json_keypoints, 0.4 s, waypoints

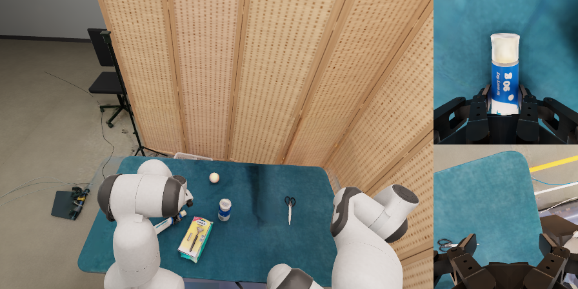R 257 -495 304, 0 0 -100, -98 20 0, 85. L 362 287 21, -14 16 -98, -77 -64 1, 36. Camera -118 37 1154, 69 4 -73, 10 -99 4
{"right": {"points": [256.9, -494.4, 423.9, 308.4, -505.2, 303.9, 205.5, -484.2, 303.8]}, "left": {"points": [379.3, 268.7, 138.5, 341.1, 269.6, 21.4, 383.8, 305.1, 20.9]}}

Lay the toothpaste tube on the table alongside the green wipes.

{"right": {"points": [256.7, -494.5, 423.8, 308.1, -505.2, 303.9, 205.5, -484.2, 303.8]}, "left": {"points": [379.5, 268.4, 176.4, 354.8, 280.5, 59.1, 370.4, 293.5, 58.9]}}
